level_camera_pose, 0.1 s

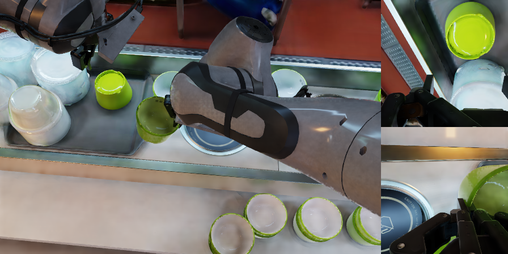R -31 701 400, -40 92 0, -91 -40 8, 5. L -248 664 587, -14 96 23, -48 14 -87, 88. Camera 961, 0 88 48, 100 0 0
R492675350460592500409460508005 L438666397486596523452514413088

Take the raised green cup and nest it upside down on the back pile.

R493663352433574503426433504000 L443656386522593529455536418089
